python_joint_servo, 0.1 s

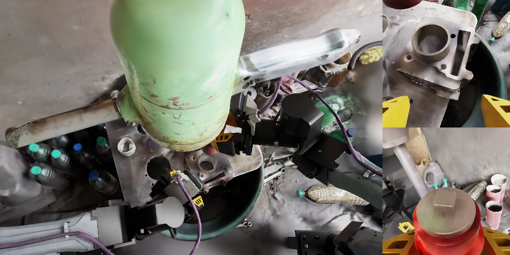R joints 40 82 49 15 -39 -2, 251 -16 237, 17 96 -24, 96 -21 -16, 46. L joints -77 74 36 -6 -23 -19, 136 44 108, 52 -55 -65, -75 -66 -3, 64. Camera 28 34 824, 36 0 -93, 1 -100 0
right.servo_j([0.695, 1.423, 0.852, 0.266, -0.679, -0.033])
right.gripper.move(0.046)
left.servo_j([-1.352, 1.294, 0.625, -0.112, -0.394, -0.325])
left.gripper.move(0.064)

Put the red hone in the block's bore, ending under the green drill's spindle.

right.servo_j([0.717, 1.411, 0.783, 0.296, -0.670, -0.019])
right.gripper.move(0.025)
left.servo_j([-1.362, 1.267, 0.560, 0.012, -0.463, -0.330])
left.gripper.move(0.065)
